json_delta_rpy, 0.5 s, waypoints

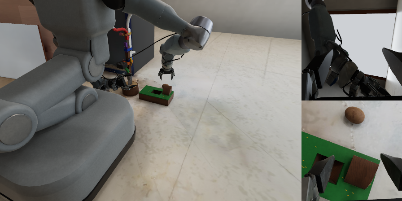R 453 -276 155, 42 14 -90, 38 -93 4, 69. L 212 -141 235, 1 -94 34, 0 -34 -94, 72. Camera -670 -640 755, 76 33 -56, 40 -92 0

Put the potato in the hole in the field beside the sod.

{"right": {"position": {"x": 72.1, "y": 17.8, "z": -23.5}, "rotation": {"roll": -2.8, "pitch": 6.8, "yaw": 27.3}}}
